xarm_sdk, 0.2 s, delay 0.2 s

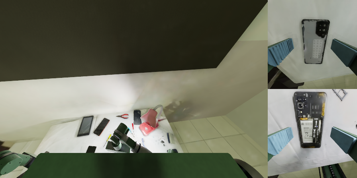R 255 97 49, 0 -1 -100, -14 -99 1, 86. L 190 602 46, 0 0 -100, -26 -97 0, 86. Base. Camera 139 1 786, 75 0 -66, 0 -100 0
right.set_servo_cartesian([255.3, 97.2, 49.2, 179.5, 0.0, -8.1])
right.set_gripper_position(848)
left.set_servo_cartesian([190.5, 601.6, 46.3, -179.9, 0.0, -14.9])
left.set_gripper_position(847)
base.move(0.0, 0.0, 0.0)

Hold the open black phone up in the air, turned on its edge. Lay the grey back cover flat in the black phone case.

right.set_servo_cartesian([255.3, 97.2, 49.1, 179.5, 0.0, -8.1])
left.set_servo_cartesian([190.6, 601.7, 46.3, -179.9, 0.0, -14.9])
base.move(12.9, -3.0, -0.2)
